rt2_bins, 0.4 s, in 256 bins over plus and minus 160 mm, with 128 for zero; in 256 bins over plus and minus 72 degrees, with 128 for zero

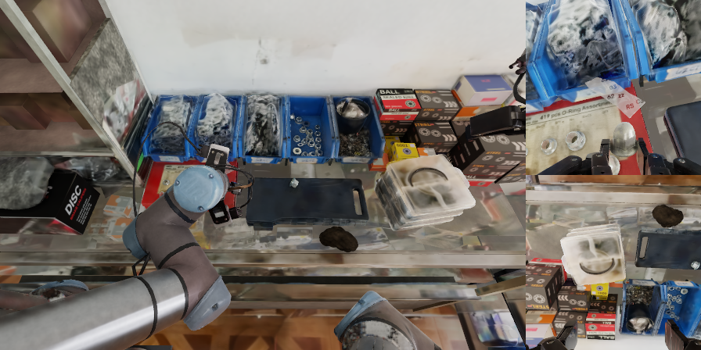R 372 -366 433, 49 -1 -87, -1 100 -2, 87. L 462 135 124, 54 7 -84, -18 -96 -19, 31. Camera 79 3 765, 54 1 -84, 1 -100 -1

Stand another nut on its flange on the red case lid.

0 128 128 128 128 128 128 0 138 132 101 123 127 133 254
